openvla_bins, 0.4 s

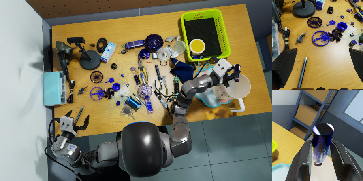R 420 -86 684, 92 -38 12, 37 72 -59, 25. L -266 113 761, 22 -69 69, 97 23 -8, 82. Camera 941, 0 -16 -99

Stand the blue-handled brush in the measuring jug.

132 127 127 130 125 132 0 128 128 128 128 128 128 255
